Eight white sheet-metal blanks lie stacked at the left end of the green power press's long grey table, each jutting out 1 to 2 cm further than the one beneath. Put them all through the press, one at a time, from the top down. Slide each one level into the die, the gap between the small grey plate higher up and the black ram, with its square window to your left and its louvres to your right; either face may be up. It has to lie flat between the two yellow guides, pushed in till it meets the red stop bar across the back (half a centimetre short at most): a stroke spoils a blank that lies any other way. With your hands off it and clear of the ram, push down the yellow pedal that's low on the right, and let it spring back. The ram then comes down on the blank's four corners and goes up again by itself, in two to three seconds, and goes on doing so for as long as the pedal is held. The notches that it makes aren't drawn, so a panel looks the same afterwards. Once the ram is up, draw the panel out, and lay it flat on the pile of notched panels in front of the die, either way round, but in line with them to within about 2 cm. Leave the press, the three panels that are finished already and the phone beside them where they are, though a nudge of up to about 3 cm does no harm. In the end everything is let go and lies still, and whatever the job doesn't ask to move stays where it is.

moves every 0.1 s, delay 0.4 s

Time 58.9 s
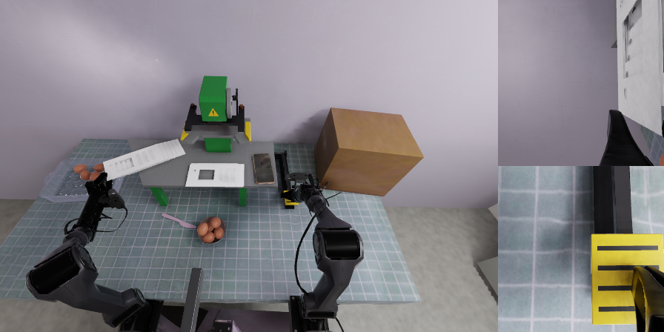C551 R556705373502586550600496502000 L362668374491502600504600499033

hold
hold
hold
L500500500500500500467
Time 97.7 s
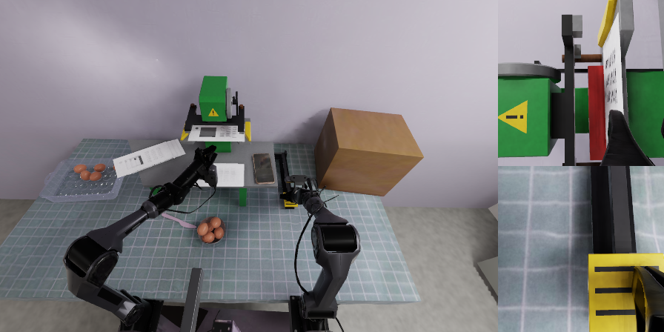C551 R557711377503582557600496501000 L470645394548503588503600495032

R498493488493500500500
R500496495497500500500
R500496500
R500497501
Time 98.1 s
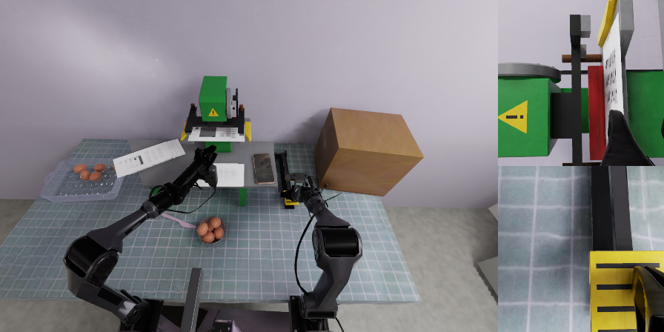C551 R556706376502584555600496502000 L470645394548503588503600495032

R500497501
R500497501
R500498501
hold
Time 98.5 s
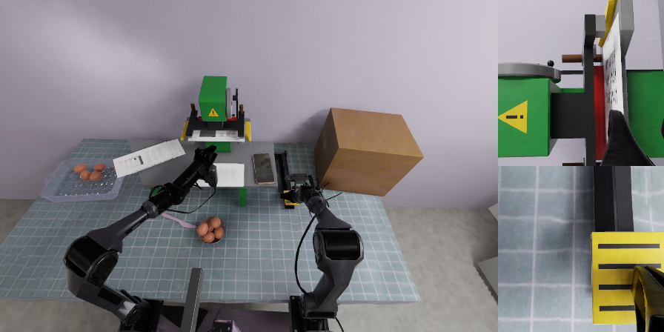C551 R556706373502586551600497502000 L470645394548503588503600495032

hold
hold
hold
hold
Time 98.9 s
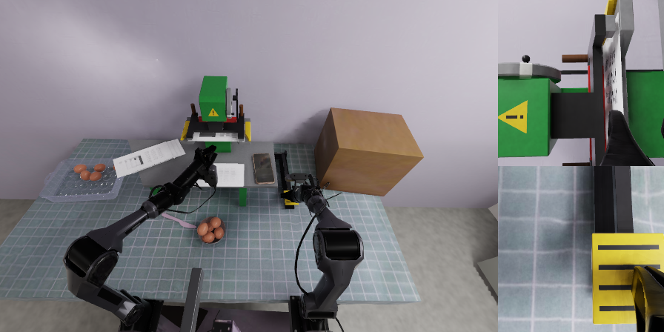C551 R556705373502586551600497502000 L470645394548503588503600495032

hold
hold
hold
hold
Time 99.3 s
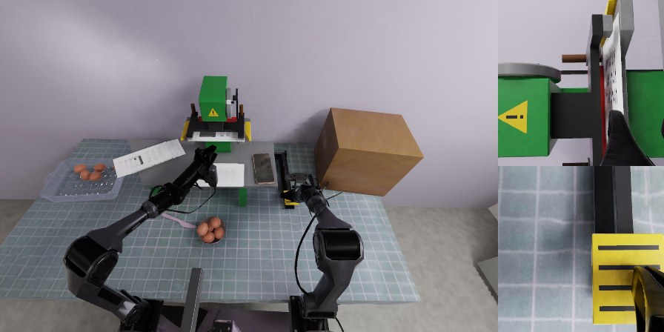C551 R556705373502586551600497502000 L470645394548503588503600495032

hold
hold
hold
hold
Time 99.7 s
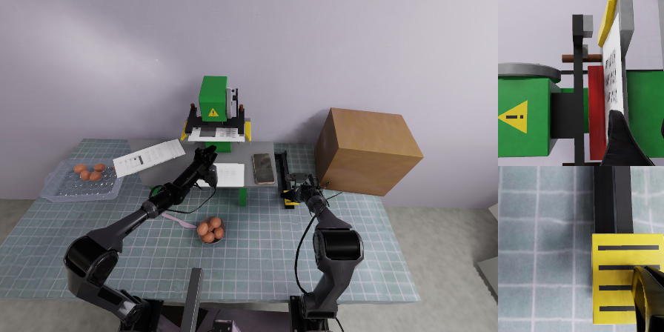C551 R556705373502586551600497502000 L470645394548503588503600495032

hold
hold
L500500506
L499500511
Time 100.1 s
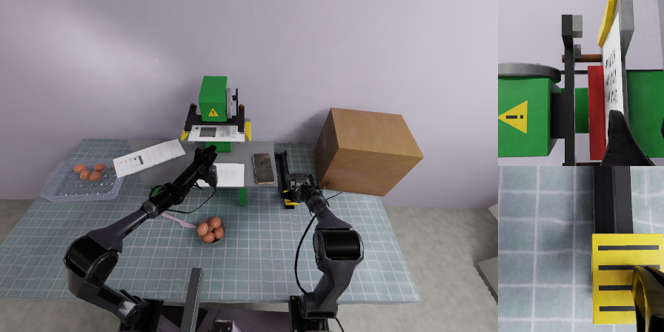C551 R556705373502586551600497502000 L470645394548503588503600495032

L498499524
L498501535
L500504536
L502506533
L504506523
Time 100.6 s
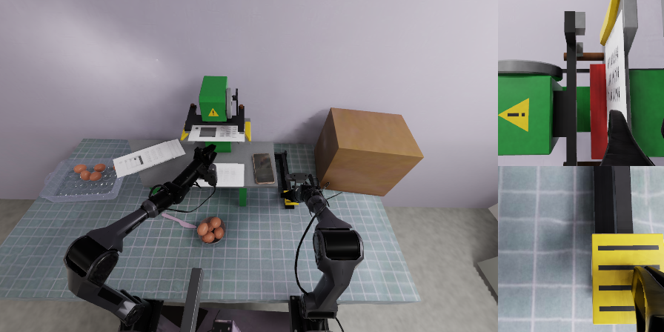C551 R556705373502586551600497502000 L469644396548502588504600496032

L503506516
L502506509
L501506507
L500506505498500500468
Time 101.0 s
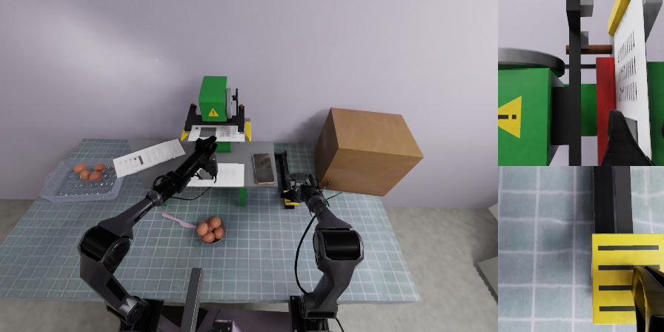C551 R556705373502586551600497502000 L469643406548501588504600497032

L500506505498500500468
L500506505498500501483
L500505504
L501503500
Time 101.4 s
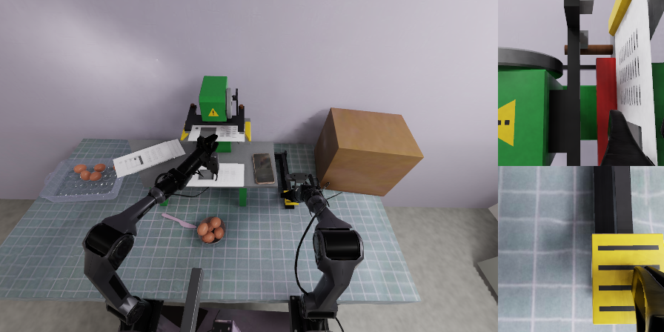C551 R556705373502586551600497502000 L470643408548501587504600497025

L501503496
L502502481499501500499
L503501467
L504499449
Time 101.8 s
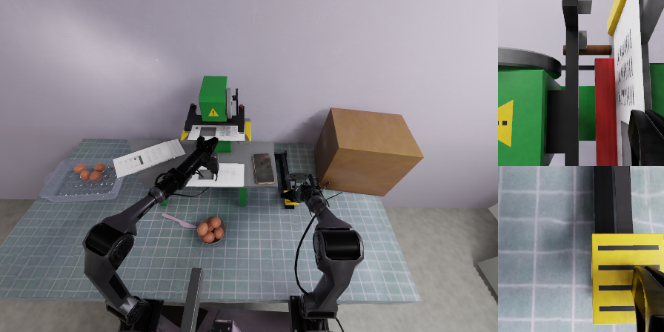C551 R556705373502586551600497502000 L470644408549502587504600496002

L505498439
L504499434
L502500433
L501510441
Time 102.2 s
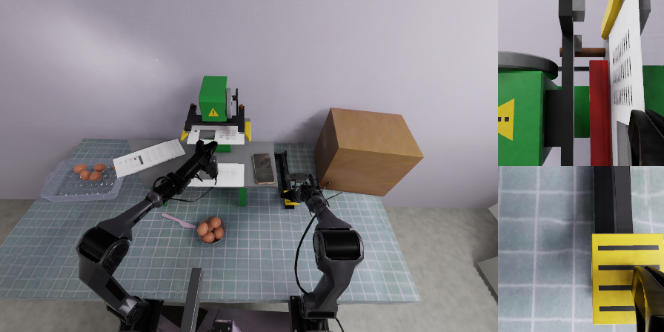C551 R556705373502586551600497502000 L470645401549503587504600494002

L500520451
L500534465
L499539474503500499499
L499537483504500498499
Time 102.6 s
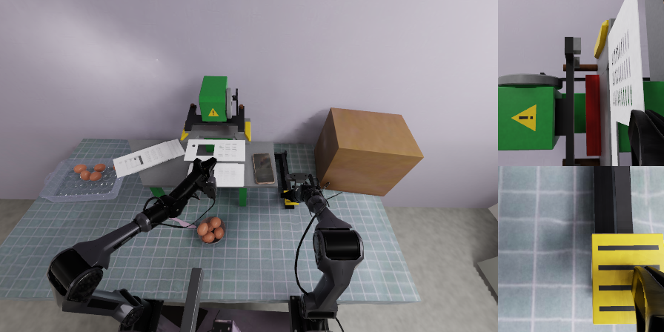C551 R556705373502586551600497502000 L471645380550503586503600494002

L500536487504501498499
L503528493503502498499
L504520496503502498499
L504508503503501498499
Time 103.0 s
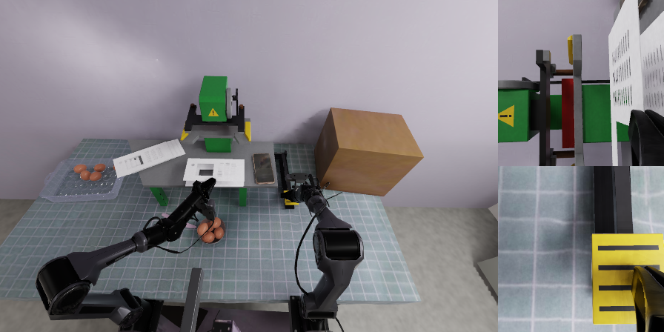C551 R556705373502586551600497502000 L470659368550505587502600493002

L503505507
L502502511
L502501515
L502500513
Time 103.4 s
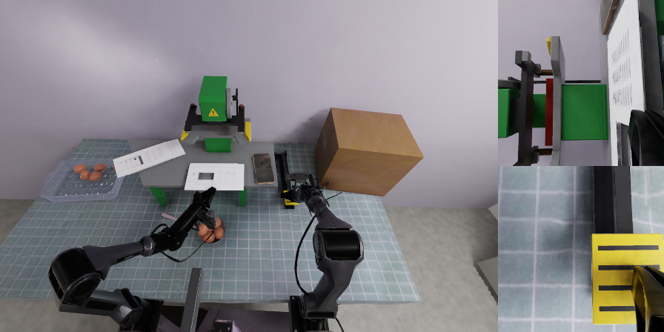C551 R556705373502586551600497502000 L470668365550503586503600495002

L502499510
L502499506
L502499504
L503499503500501500532
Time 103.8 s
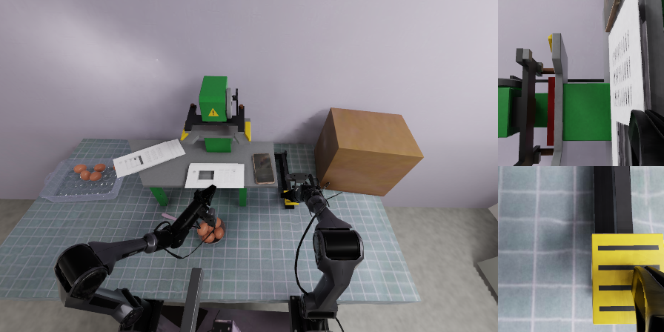C551 R556705373502586551600497502000 L470669368550501587504600497002

L503499503500501500532
L501499498500501500522
L500501492
L498501482
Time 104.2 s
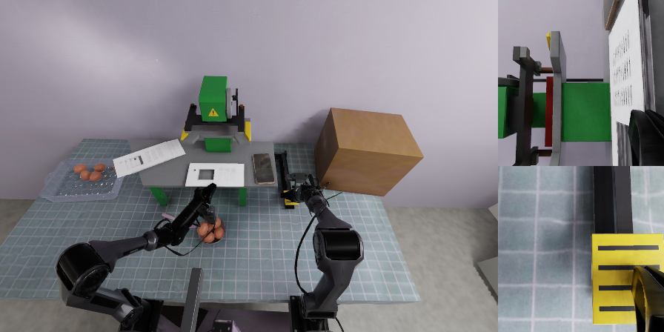C551 R556705373502586551600497502000 L470668370550502587504600496007

L495500472
L495499472
L495499477
L496499486
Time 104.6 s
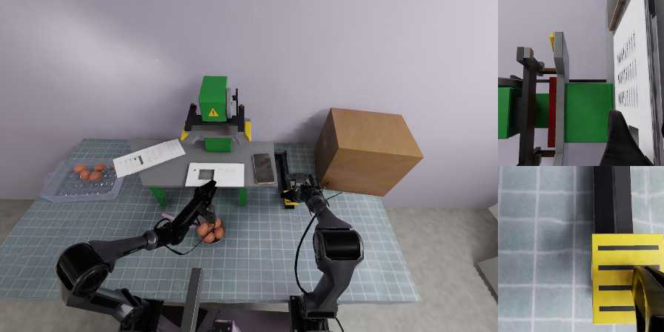C551 R556705373502586551600497502000 L470667369550501586504600497033

L497500492
L498500496
L499500496
L499499497
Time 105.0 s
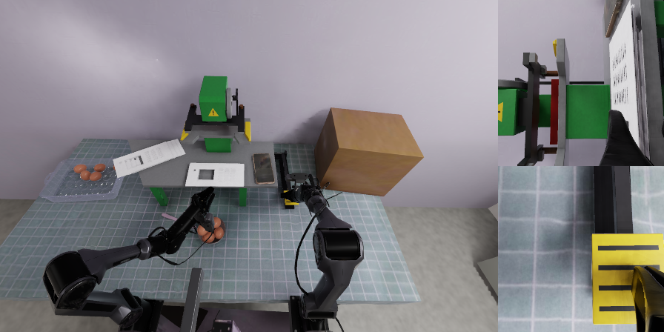C551 R556705373502586551600497502000 L469667362551502586504600496033

L499499497
L499500497
L499500498
hold
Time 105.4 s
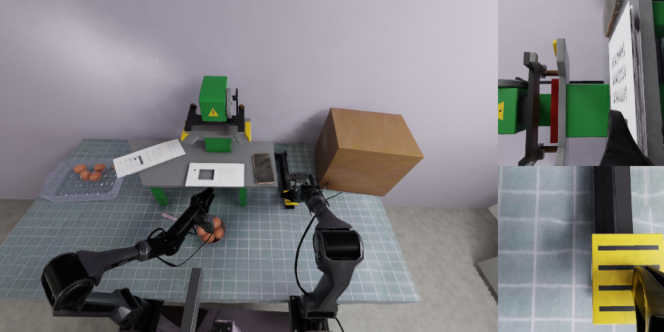C551 R556705373502586551600497502000 L469667361551502586503600496033

hold
hold
hold
hold
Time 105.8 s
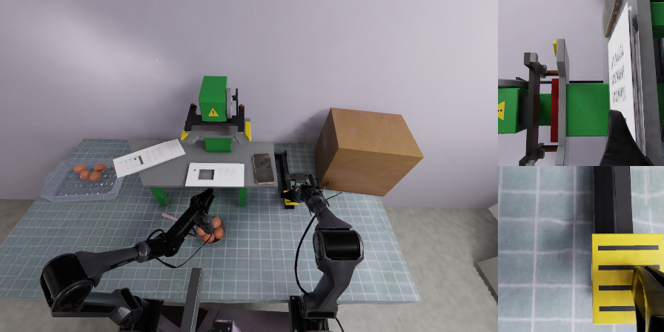C551 R556705373502586551600497502000 L468667361551502586503600496033

L492500500500498500500
L484501499500496500500
L464501499500492500500
L447502500499489500500
L429503499499485500500
L420504498499483500500
L417506496499483501500
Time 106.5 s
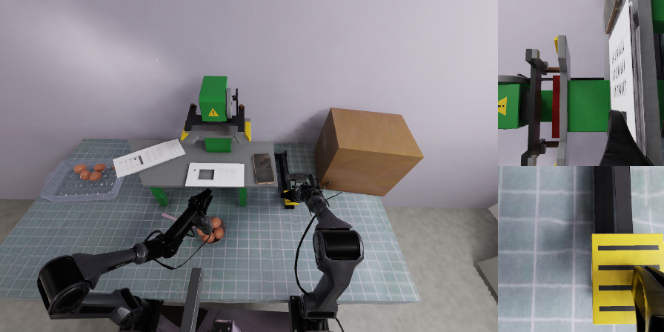C551 R556705373502586551600497502000 L466667360550501587503600496033

L417507496498484501500
L418508499498485501500
L419509501497485500500
L419509505497486500500
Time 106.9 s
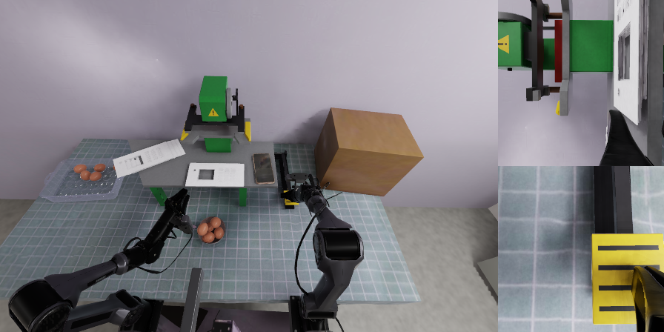C551 R556705373502586551600497502000 L440666359532500595505600498033

L419507508498486500500
L423505515499488499500
L427503521499489499500
L437502529499492499500
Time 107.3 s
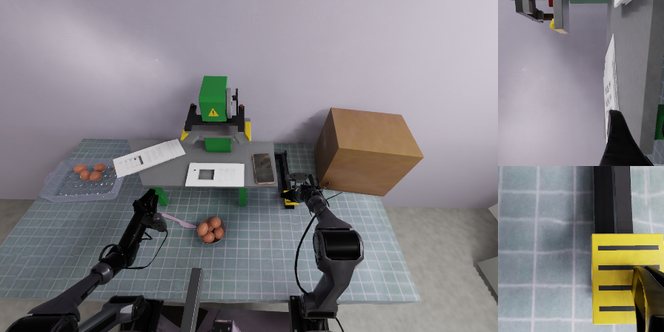C551 R556705373502586551600497502000 L414668358514501599504600499033

L445502535499493499500
L459503538499496499500
L468503538499497499500
L479503533
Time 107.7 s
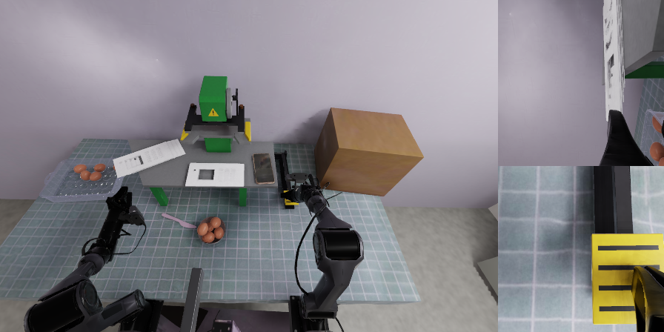C551 R556705373502586551600497502000 L384669361495502600504600498033

L486504528
L492505520
L494506514
L495506508
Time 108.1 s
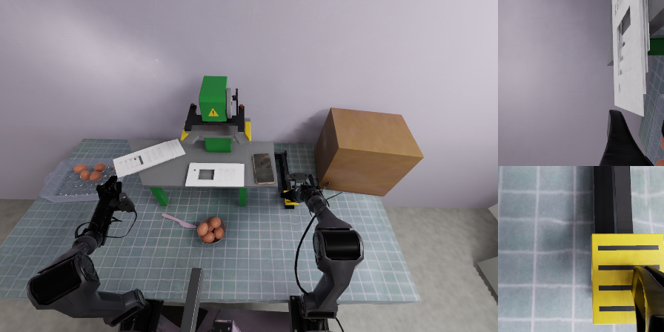C551 R556705373502586551600497502000 L372669371492501600504600499033

L495506505
L495505504
L495505504
L495505504
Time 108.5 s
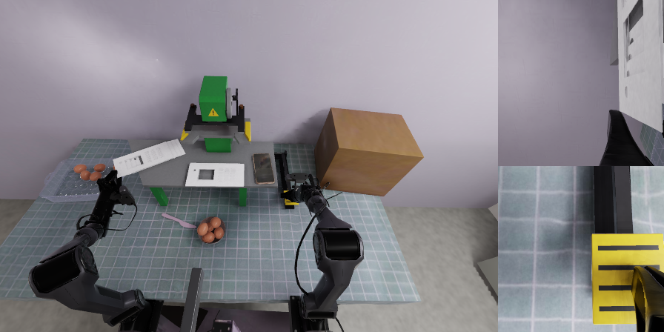C551 R556705373502586551600497502000 L370669378491501600505600499033

L497505502
L498503501
hold
hold
